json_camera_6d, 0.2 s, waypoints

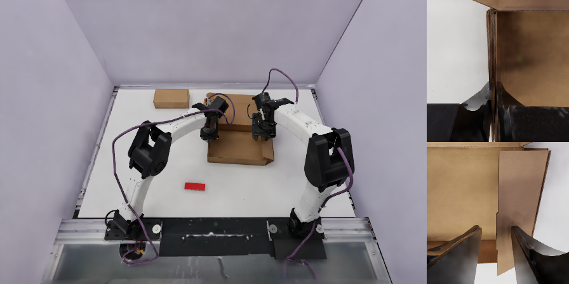R 210 -22 898, 7 21 98, 100 2 -8, 37. L -18 -12 948, 2 19 98, 100 6 -3, 6. Camera 853, 1 -51 -86
{"right": {"position": [0.210, -0.022, 0.898], "rotation": [0.036, -0.978, 0.204, 0.997, 0.020, -0.079], "gripper": 0.037}, "left": {"position": [-0.018, -0.012, 0.948], "rotation": [0.061, -0.981, 0.184, 0.998, 0.056, -0.030], "gripper": 0.006}}

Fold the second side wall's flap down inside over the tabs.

{"right": {"position": [0.211, -0.029, 0.878], "rotation": [0.067, -0.976, 0.206, 0.993, 0.085, 0.082], "gripper": 0.062}, "left": {"position": [-0.021, -0.009, 0.950], "rotation": [0.056, -0.979, 0.196, 0.998, 0.053, -0.018], "gripper": 0.000}}
